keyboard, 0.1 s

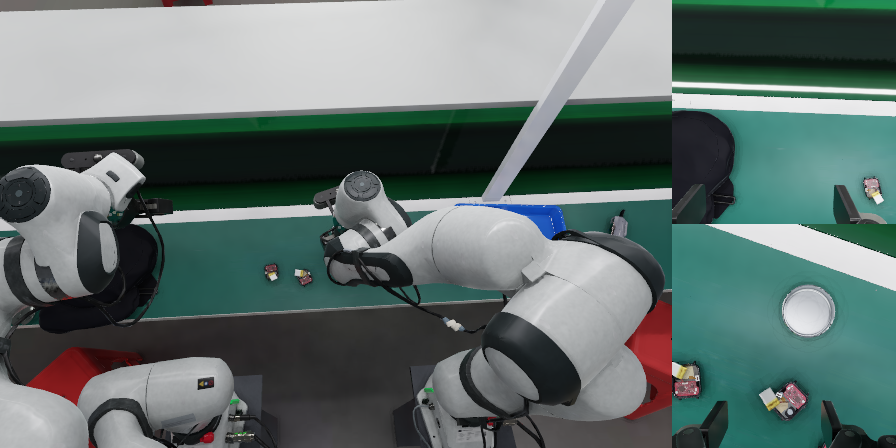R 31 976 479, -6 99 15, 92 0 39, 70. L -389 727 425, -4 89 46, 100 0 9, 90. Camera 1113, 1 88 48, 100 -1 0

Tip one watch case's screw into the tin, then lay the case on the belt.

R> a7 f5 s5
